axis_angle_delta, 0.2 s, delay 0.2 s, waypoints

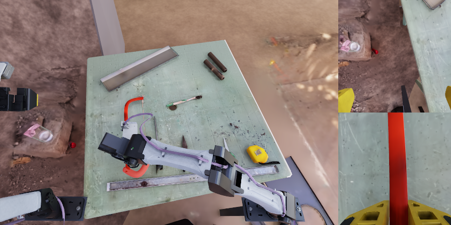R 225 153 55, 44 29 -85, 13 -96 -26, 16. L 278 441 313, 48 1 -88, -1 -100 -1, 94. Camera -26 -18 782, 49 0 -87, 0 -100 0

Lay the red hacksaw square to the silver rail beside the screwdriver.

right position: 1.9 0.7 -1.9; rotation: 0.39 -0.86 -0.32 5.7; gripper: 0.0
left position: 0.0 0.0 0.0; rotation: -0.05 -0.99 0.10 0.1
